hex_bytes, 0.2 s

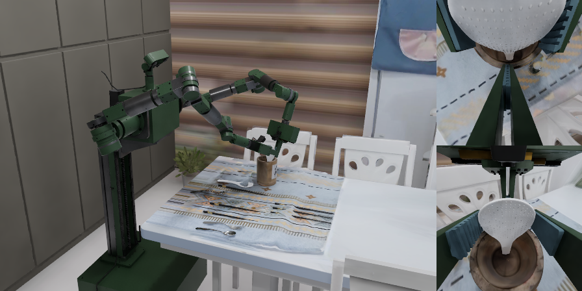R 240 696 1835, 72 43 54, 61 -2 -79, 62. L 271 722 1857, -27 94 -22, -61 1 79, 0. Camera 851, 0 34 94, 100 0 0

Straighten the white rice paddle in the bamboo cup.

7F88088147E47EA80B6C0800800800800800800FFF
